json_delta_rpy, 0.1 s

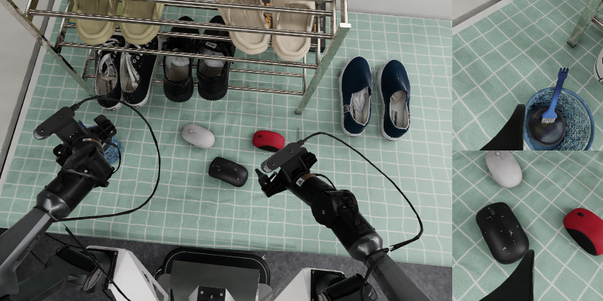R 282 -122 146, 54 41 -73, 66 -74 7, 81. L 300 338 171, 49 48 -72, 72 -69 3, 81. Camera 75 -18 869, 30 2 -95, 10 -100 1

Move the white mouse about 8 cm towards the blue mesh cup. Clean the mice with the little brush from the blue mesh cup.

{"right": {"position": {"x": 6.8, "y": 12.4, "z": -4.7}, "rotation": {"roll": -0.5, "pitch": 0.8, "yaw": 2.4}, "grip": 0.81}, "left": {"position": {"x": -0.4, "y": 0.6, "z": 0.0}, "rotation": {"roll": -0.2, "pitch": 0.0, "yaw": 0.0}, "grip": 0.80}}
